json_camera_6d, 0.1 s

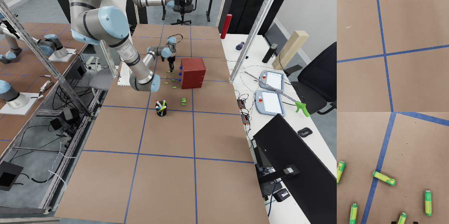R 28 -426 1461, 0 58 81, -19 -80 57, 26. L 169 -1113 1668, 13 56 82, -23 82 -53, 88. Camera 1009, 0 -58 -82
{"right": {"position": [0.028, -0.426, 1.461], "rotation": [-0.982, 0.156, -0.110, -0.191, -0.799, 0.571], "gripper": 0.026}, "left": {"position": [0.169, -1.113, 1.668], "rotation": [0.965, 0.119, -0.233, -0.228, 0.820, -0.525], "gripper": 0.088}}

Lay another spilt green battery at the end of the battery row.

{"right": {"position": [0.018, -0.460, 1.497], "rotation": [-0.975, 0.180, -0.127, -0.221, -0.794, 0.567], "gripper": 0.026}, "left": {"position": [0.169, -1.113, 1.668], "rotation": [0.965, 0.120, -0.233, -0.228, 0.820, -0.525], "gripper": 0.088}}
